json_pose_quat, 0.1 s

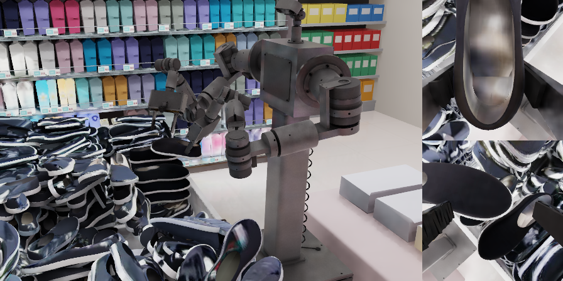R 520 -105 462, 32 35 -88, 74 -67 0, 91. L 436 48 409, 33 -38 -87, -75 -66 0, 55. Camera 943 1675 1068, -32 -88 -34, -94 34 0
{"right": {"position": [0.520, -0.105, 0.462], "rotation": [0.098, -0.886, -0.394, -0.224], "gripper": 0.091}, "left": {"position": [0.436, 0.048, 0.409], "rotation": [0.108, 0.881, -0.396, 0.236], "gripper": 0.055}}

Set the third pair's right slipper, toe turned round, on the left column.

{"right": {"position": [0.513, -0.097, 0.462], "rotation": [0.115, -0.855, -0.458, -0.216], "gripper": 0.090}, "left": {"position": [0.446, 0.041, 0.409], "rotation": [0.124, 0.848, -0.460, 0.230], "gripper": 0.015}}
